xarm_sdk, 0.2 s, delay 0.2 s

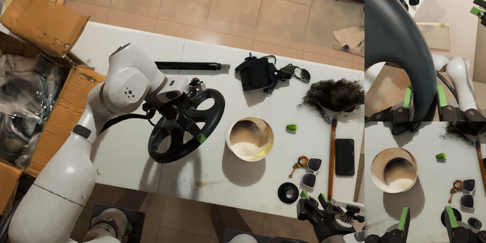R 355 -353 417, 51 1 -86, 2 -100 0, 50. L 467 18 407, -51 -72 -47, -27 -39 88, 34. Camera 468 72 1194, 4 1 -100, 19 -98 0
right.set_servo_cartesian([354.8, -352.7, 417.3, 179.8, -30.7, 1.3])
right.set_gripper_position(469)
left.set_servo_cartesian([466.9, 18.4, 406.8, 118.2, 0.6, -35.2])
left.set_gripper_position(318)

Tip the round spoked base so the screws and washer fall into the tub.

right.set_servo_cartesian([354.9, -352.6, 417.6, 179.9, -30.7, 1.4])
right.set_gripper_position(468)
left.set_servo_cartesian([462.8, -31.1, 428.1, 117.8, 0.2, -34.8])
left.set_gripper_position(4)
